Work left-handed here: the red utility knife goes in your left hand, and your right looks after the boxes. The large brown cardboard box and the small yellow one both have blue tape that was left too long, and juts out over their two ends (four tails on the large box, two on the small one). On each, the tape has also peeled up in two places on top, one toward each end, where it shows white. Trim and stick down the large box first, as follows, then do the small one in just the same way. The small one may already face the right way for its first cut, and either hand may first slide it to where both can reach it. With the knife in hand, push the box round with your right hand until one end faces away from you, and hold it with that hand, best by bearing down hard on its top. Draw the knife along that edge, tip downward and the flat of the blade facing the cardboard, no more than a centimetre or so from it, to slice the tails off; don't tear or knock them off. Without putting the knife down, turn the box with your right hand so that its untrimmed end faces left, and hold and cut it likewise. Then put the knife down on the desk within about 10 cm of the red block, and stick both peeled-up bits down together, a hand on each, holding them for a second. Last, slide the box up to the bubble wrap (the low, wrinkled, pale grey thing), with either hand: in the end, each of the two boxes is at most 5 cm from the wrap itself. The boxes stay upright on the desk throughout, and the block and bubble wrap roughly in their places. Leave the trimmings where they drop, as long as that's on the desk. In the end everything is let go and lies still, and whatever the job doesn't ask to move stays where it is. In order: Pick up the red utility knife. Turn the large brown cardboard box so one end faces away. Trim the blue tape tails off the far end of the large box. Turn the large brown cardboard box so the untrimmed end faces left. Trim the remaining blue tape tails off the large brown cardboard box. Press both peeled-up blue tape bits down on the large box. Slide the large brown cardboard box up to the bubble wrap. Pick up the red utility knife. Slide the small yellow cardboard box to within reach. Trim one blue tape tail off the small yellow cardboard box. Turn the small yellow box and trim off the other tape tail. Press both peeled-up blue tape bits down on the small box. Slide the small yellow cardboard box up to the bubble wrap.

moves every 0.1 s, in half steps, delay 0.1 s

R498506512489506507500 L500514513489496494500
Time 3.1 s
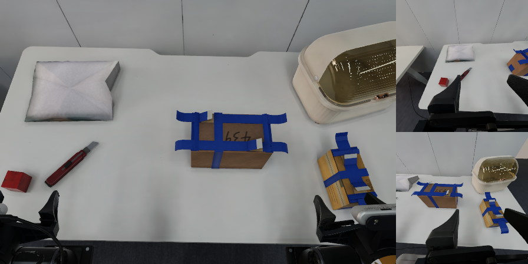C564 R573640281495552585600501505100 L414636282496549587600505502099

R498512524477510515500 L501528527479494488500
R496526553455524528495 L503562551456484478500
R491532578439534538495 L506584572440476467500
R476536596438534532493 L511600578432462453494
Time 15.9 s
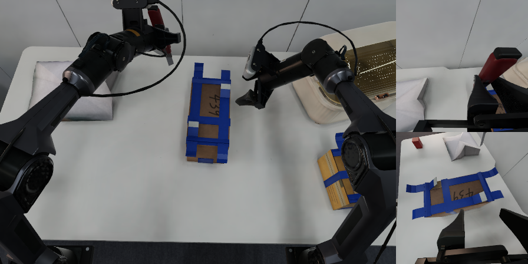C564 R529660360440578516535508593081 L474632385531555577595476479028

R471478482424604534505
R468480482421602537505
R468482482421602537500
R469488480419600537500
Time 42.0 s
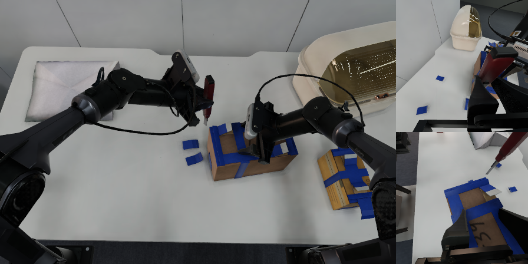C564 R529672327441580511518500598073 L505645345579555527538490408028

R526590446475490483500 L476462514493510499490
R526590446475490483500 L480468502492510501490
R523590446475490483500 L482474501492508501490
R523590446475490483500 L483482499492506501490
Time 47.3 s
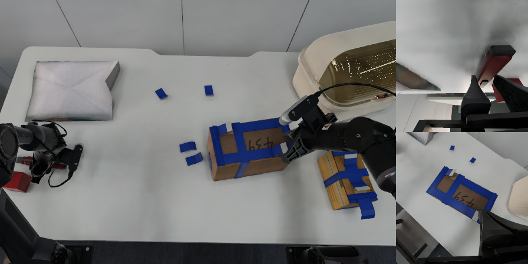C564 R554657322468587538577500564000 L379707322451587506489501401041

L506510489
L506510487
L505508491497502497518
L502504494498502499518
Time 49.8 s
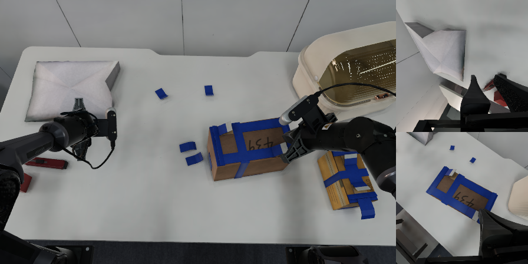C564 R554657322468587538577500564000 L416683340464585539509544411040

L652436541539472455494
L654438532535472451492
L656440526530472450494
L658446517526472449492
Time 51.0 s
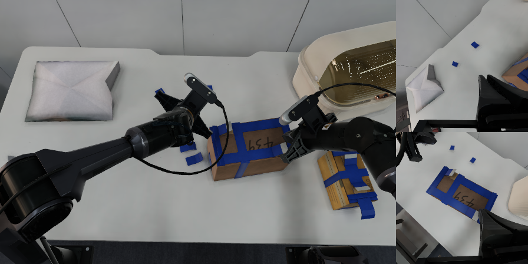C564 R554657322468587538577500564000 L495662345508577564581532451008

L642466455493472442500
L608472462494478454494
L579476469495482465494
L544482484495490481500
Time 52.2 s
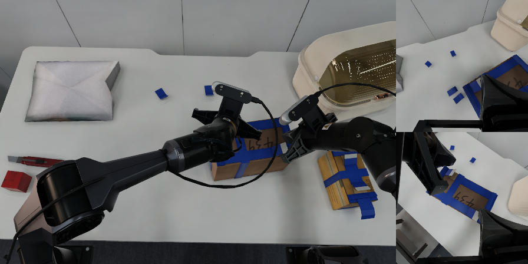C564 R554657322468587538577500564000 L520658338522574563594501466000

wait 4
R500506500 L500504500
R500512497 L501508498
R501524496497500500500 L503520497
R502534494 L501530496
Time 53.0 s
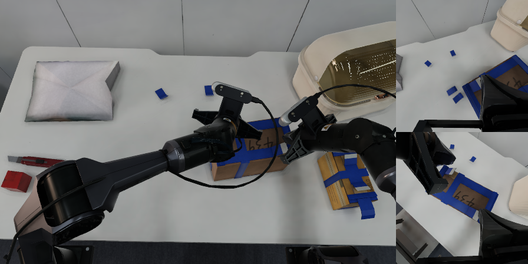C564 R555658322469587538577500563000 L520658338522574563594500467000

R501538496 L502540494
R498538496 L505546497
R498536499 L507546498
R499532502 L507544498
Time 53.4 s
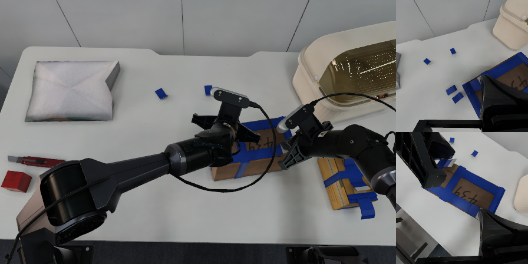C564 R555665320469588536577501564000 L519663337521574563595500468000

R499530502 L504542498
R497528500500498500500 L503542497
R498530493497498500500 L498546493499504504500
R497528487494496501500 L493550492498502506500
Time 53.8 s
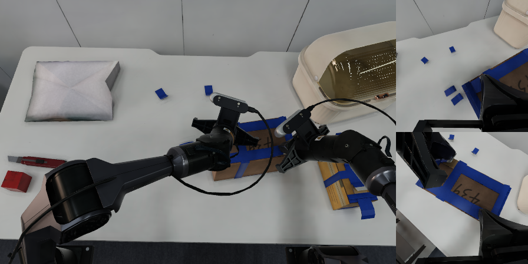C564 R555670320469587537577501564000 L519667337522574564595500468000

R497524485492496501500 L492552491494502508500
R496518486493498502500 L493544492495502506500
R495518483492498501500 L493540492495502506500
R497520482490498500500 L490540490495500506500
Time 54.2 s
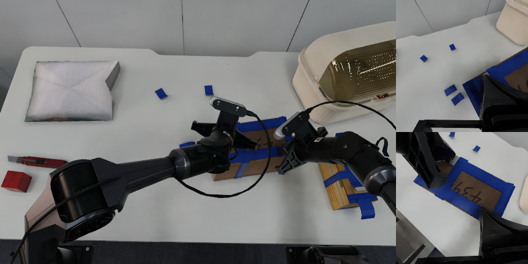C564 R555672320468588536577501564000 L519671337520574564595501468000

R496524479489498501500 L488546490494500508500
R495526478487496500500 L486550489492500509500
R495528475487496500500 L484554487491500511500
R495526475487496500500 L484554487491500511500
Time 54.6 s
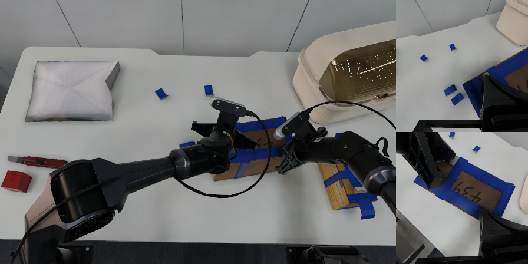C564 R555672320468588536577501564000 L519671337520574564595501468000

R493526474487496500500 L484556487493500512500
R494528472486496501500 L483558489493500512500
R494528472486496501500 L483556489493500512500
R494526472487496500500 L484558487491500511500
R496526473487496500500 L484558487491500511500
R496526473487496500500 L484556487491500511500
R494526472486496501500 L482556488493500512500
R494526472486496501500 L482558488493500512500
R496526473487496500500 L483558489493500512500
R495526475487496500500 L483558486491500511500
R495526475487496500500 L482558488491500511500
R495526475487496500500 L482558488491500511500
R495524475489496501500 L482558488491500511500
R495524475489496501500 L482558488491500511500
R494526472487496500500 L483558486491500511500
R494526472487496500500 L483558486491500511500
R494526472486496501500 L483558486491500511500
R494526472486496501500 L483558486491500511500
R495520481489498501500 L488546490492502509500
R496514486494498501500 L493534492495502506500
R498494496499500502500 L495504496499504502500
R500478503502502501500 L497474500503506500500
R499460494497510500514 L480450502502506501514
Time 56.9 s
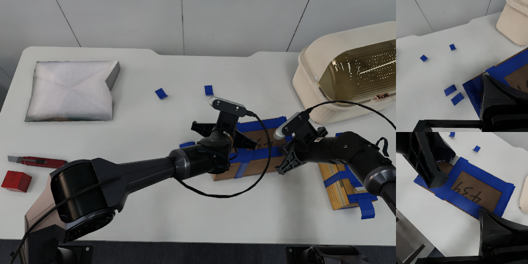C564 R555671320468588536576501564000 L519671337520574564595501468000

R499442489496518499513 L462428505503508503506
R485452465490540497540 L418448516504512521500
R475472449484550495537 L381480527504516539500
R480486455487548494523 L401504523502512535506
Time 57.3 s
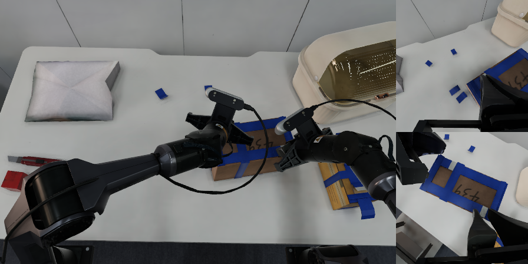C564 R554666317474590536584503553035 L514661337522574564592505462002

R482504449483552492538 L383530524501518547513
R478518444481556492534 L361544526499524558511
R482546455485548493526 L331554525496532569512
R494568472489536494510 L316554524492532571509
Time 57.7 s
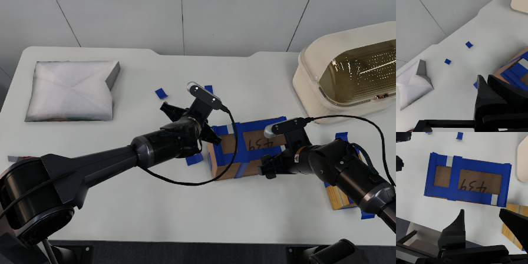C564 R550667309488594532596503527082 L493666341507579561583530452016

R498588490495516496500 L314552517487534570513
R495594503 L318550509484536567509
R491578518 L315548500478536565513
R489562530 L317548491474536561509
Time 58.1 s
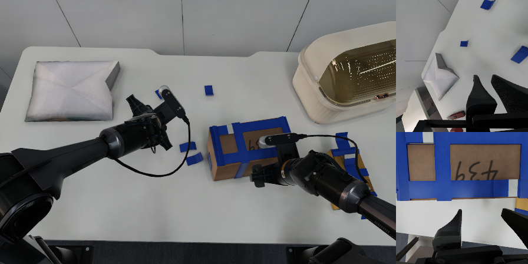C564 R550682306495596529599500515089 L462674343486583554556552435033

R491528559510486503500 L320548483468534556513
R490506582515476504500 L321548476464534554509
R494490603516458503500 L323548467459534547512
R491482619519446502500 L325546459455534543509
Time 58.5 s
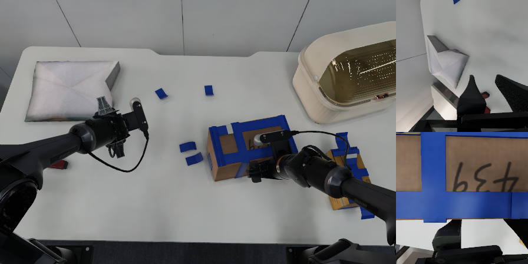C564 R550688314493595530597500523089 L432682340468585541527550418050

R486478625519438502500 L327546450450532539513
R483478623517434501500 L330546443447532534509
R473480617514434501500 L335550434443530529512
R463484606512434502500 L340554424440530523509
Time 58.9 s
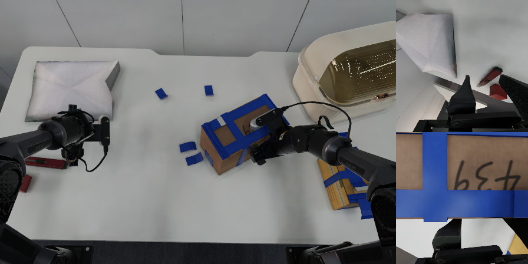C564 R549689331482594529584500554089 L403689333455586524505529404066

R446486598509436505500 L374546434449526515508
R431488591508440506500 L404536443460522509500
R412486583508452509500 L449524464475514503500
R398486575508462512500 L478516480487510500500
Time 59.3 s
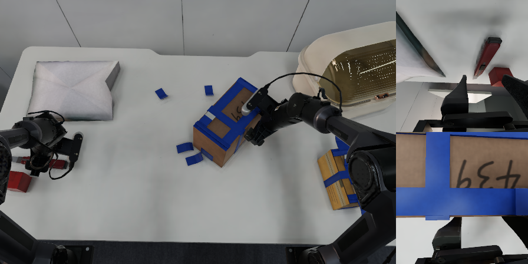C564 R543689347471593524561499579089 L382694323450586507493504400076

R383486568509478515500 L494512488493506499500
R376484561510488516500 L498512490496504499500
R371482558509494518500 L499512489496504499500
R371480558509498520500 L499512489
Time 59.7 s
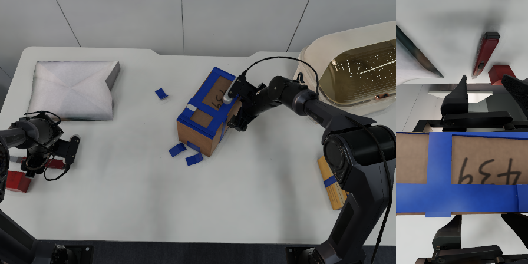C564 R528689358464590523551498586089 L381695323450586506491502400076

R370480559509500520500 L499510492
R371478558511502522500 L499506494
R371478558511502522500 L500502497
R371476558511502524500
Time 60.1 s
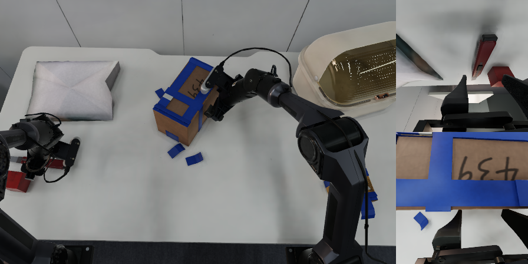C564 R510690368456586526550499587089 L381696322450587506489500401076

R373474559511500524500
R372472556513500526500
R379472551511500524500
R384472545510500523500
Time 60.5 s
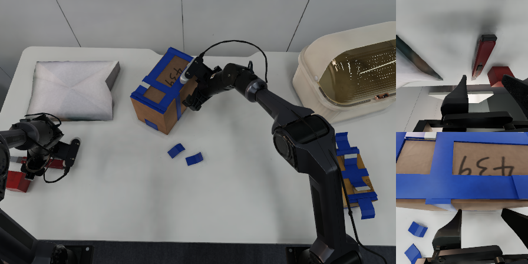C564 R493691378448580531550499587089 L381696322450587506489500401076

R393472537508500522500
R402472532509500520500
R427472518507500516500
R447470506506498512500
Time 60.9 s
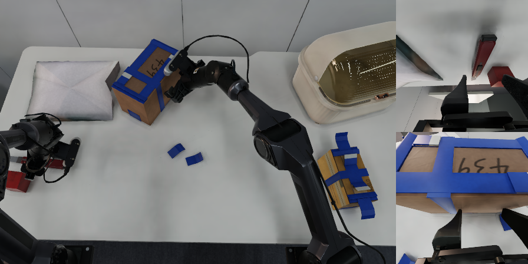C564 R479691386441573535551500586089 L381696322450587506489500401076

R489466486501498506500
R521462471499496502500
R532460467
R536456478
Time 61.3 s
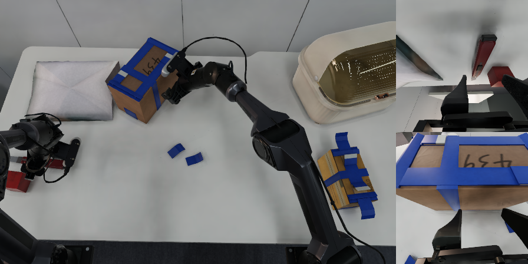C564 R478690383440573532550502587089 L381696322450587506489500401076

R522458495505500504500
R510464503505500504500
R499468504
R496470502
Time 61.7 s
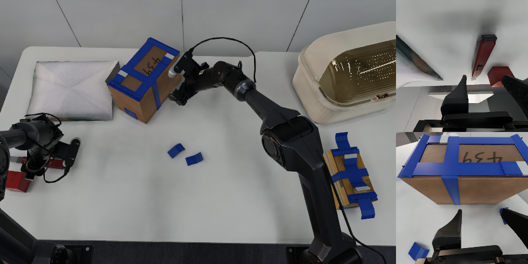C564 R483688382440573533550502587089 L381696322450587506489500401076

R494470501
R494470501
R494476501
R496484499
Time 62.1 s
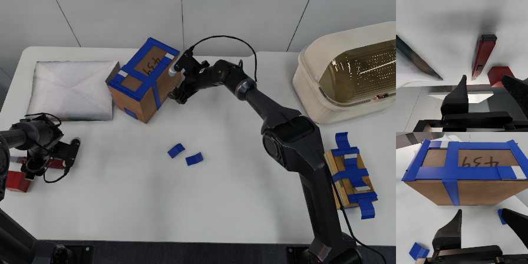C564 R483686382440572534550502587089 L381696322450587506489500401076

R496494499
R497498497
hold
hold
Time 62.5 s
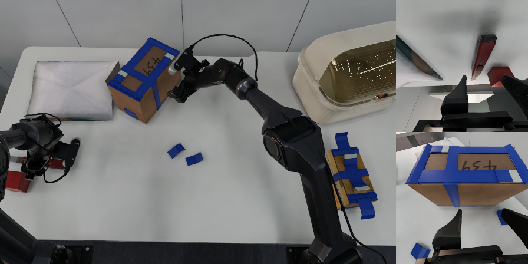C564 R483685382439572534550502587089 L381696322450587506489500401076

R508490493
R519482487
R550468471500502497500
R577460459497504495500
R610458447493508492500
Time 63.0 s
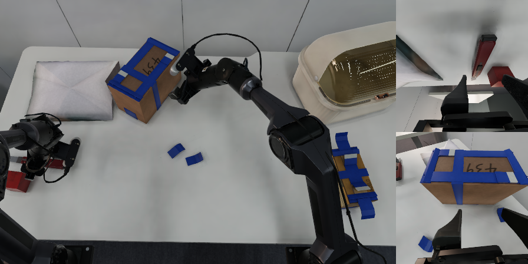C564 R486680377439572532548502587089 L381696322450587506489500401076

R630458441492512488500
R643466431489514486500 L498502499
R648472422487514481500
R653480416487516481500 L497510500
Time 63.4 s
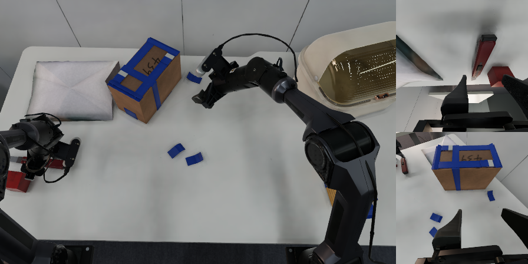C564 R506671367445577532553503584089 L381696322450587506489500401076

R656486412487518481500 L496520502
R657492411487522481505 L493534502498500499500
R657496411487526481505 L492542501
R658500409485530483500 L494544501
